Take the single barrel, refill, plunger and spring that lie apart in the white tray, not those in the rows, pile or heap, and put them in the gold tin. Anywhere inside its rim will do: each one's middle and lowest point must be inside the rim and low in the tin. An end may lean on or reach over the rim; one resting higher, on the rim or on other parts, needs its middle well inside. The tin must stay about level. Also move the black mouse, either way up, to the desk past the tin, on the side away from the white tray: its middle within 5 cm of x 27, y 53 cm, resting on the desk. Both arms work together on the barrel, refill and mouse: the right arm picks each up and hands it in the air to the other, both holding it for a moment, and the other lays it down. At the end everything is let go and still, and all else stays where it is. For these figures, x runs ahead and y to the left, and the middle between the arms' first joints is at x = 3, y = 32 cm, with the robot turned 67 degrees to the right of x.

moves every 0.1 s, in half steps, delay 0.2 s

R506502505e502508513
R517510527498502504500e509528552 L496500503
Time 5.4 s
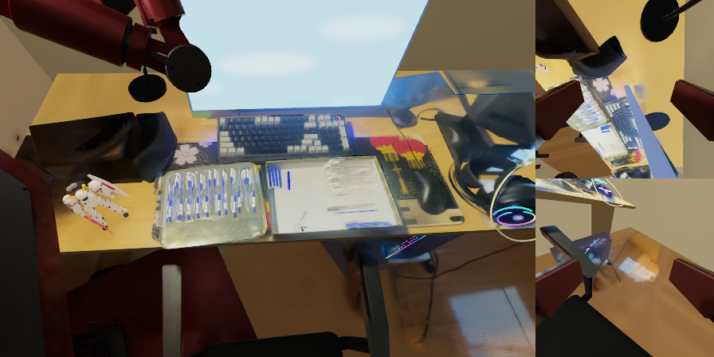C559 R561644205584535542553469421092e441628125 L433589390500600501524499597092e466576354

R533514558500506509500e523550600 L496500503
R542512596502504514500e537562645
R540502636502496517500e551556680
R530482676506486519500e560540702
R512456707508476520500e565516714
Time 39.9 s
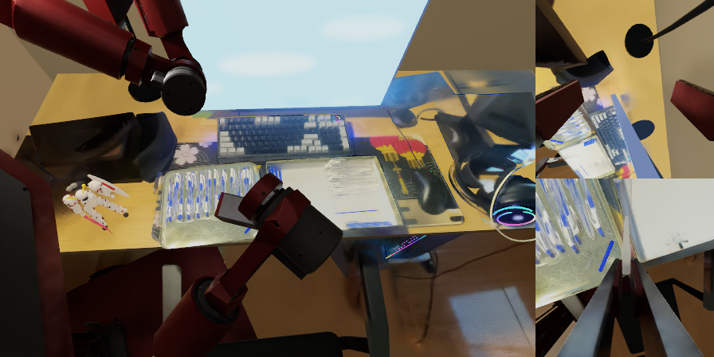C559 R504637302506597524597500475008e467615233 L431583395488596525518477596092e465581350

L506458510540492505500e492526471
L510454503542494502500e491528466
L513452498544494498500e490528463
L515452492544496494500e488528462
L516452486541498490500e488524462
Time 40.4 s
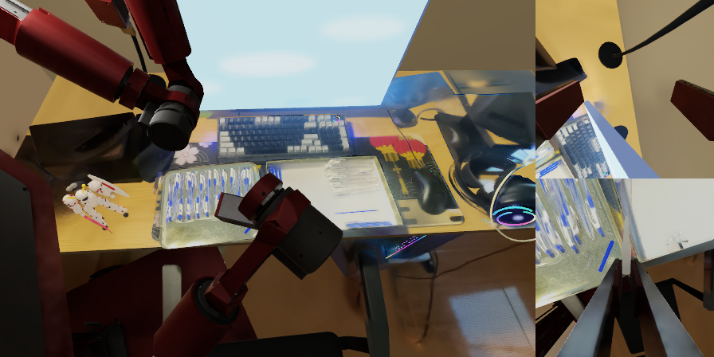C559 R504637302506597524597500475008e467615233 L433572397481579558510443581092e463588342

L517452480539500486500e489522460
L517454475535500484500e487520460
L514458473532502483500e487518460
L512462472530504482500e486518461
L509466473526504480500e488516467
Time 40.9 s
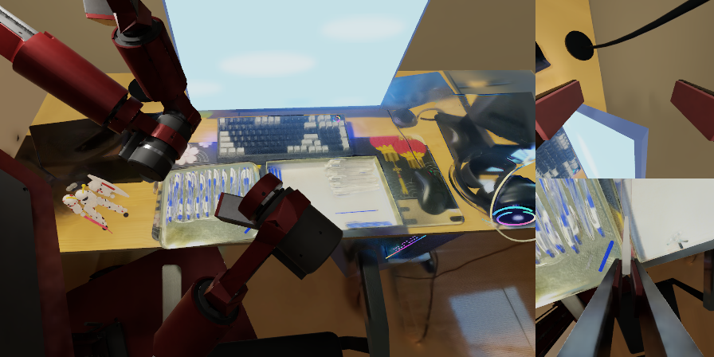C559 R504637302506597524597500475008e467615233 L437559391489556582499417556092e460594332

L508470472522504480500e489512469
L504476475515504483500e490508472
L503480481514502487500e491506478
L503486486510502489500e492508485
L500494491505502494500e497502489
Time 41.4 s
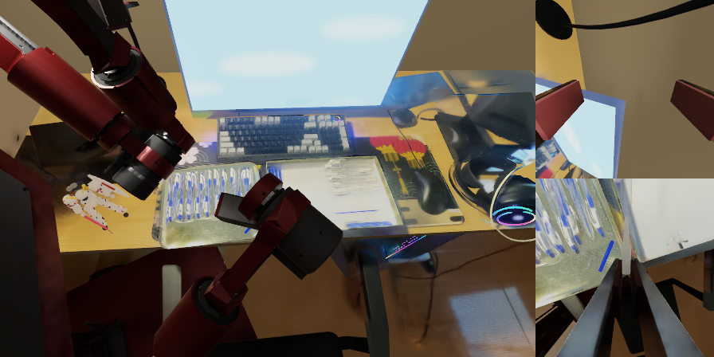C559 R504637302506597524597500475008e467615233 L439551385500540592486409540092e458597324

L500498496e498500495
hold
hold
hold
hold
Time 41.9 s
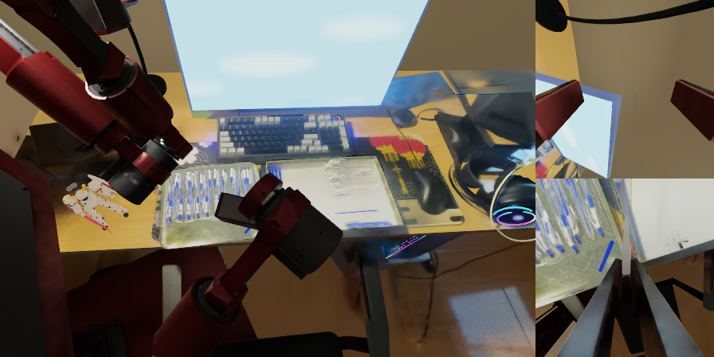C559 R504637302506597524597500475008e467615233 L439550383502538593483409538092e457598323

L502498501e501498498
L511498501500504504500e501498498
L521498502501506507500e500498500
L532494503500508509500e502498501
L541494503500512513500e502496501
L550496503499516515500e500498500
L561500504500518518500e500500500
L570502505499522520500e499500502
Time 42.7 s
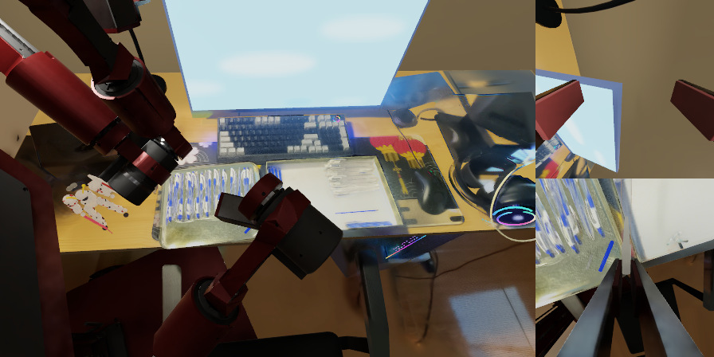C559 R504637302506597524597500475008e467615233 L448550384507538592496408539092e456598323

L575508503497524523500e500498500
L583516500493526526500e500498500
L589526499492528528500e500500500
L592536496492530529500e499500502
L594546492489532530500e499500502
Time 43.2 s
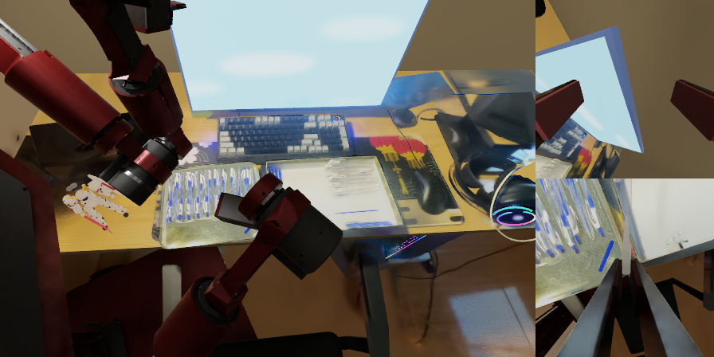C559 R504637302506597524597500475008e467615233 L469553385519544588525412539092e456598323

L594556488483532532500e500498500
L591568484481534533500e500498500
L588578478481536533500e498500499
L581586470476536533500e498500499
L576596463474538534500e498498499
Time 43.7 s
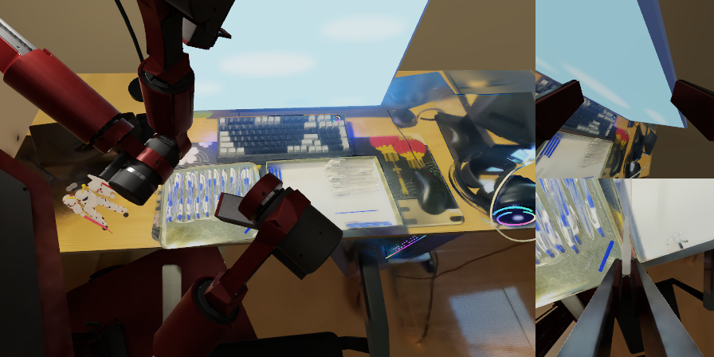C559 R504637302506597524597500475008e467615233 L494569381528563572561430537092e456598323

L566600455470538532500e498500499
L554602447468536531500e498500499
L545602440466536530500e499500497
L535600433463536528500e499500497
L524592427462534525500e499500497
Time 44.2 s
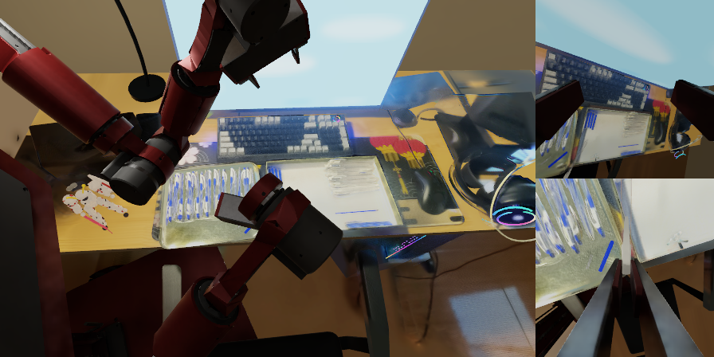C559 R504637302506597524597500475008e467615233 L511596368525588541589463526092e455598323

L515586424463534524500e497500496
L507578422462532521500e497500496
L500570417460530520500e499500497
L495560419461528518500e498500499
L490548423463524515500e499500497
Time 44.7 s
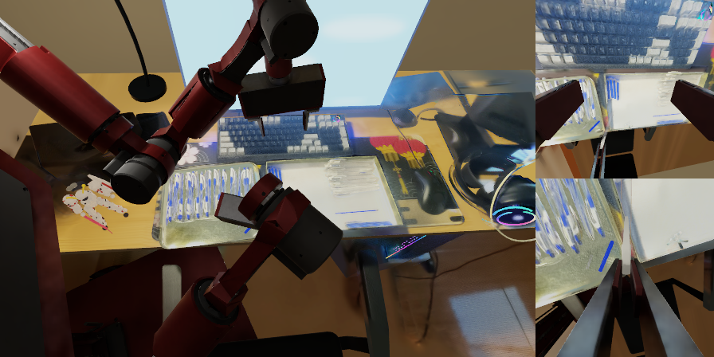C559 R504637302506597524597500475008e467615233 L514619348511599500599489504092e455598322

L487540426464522513500e499500497
L487528430467522512500e499498497
L486522436469518511500e499498497
L486516445473514509500e499500497
L487510455477512506500e499500497
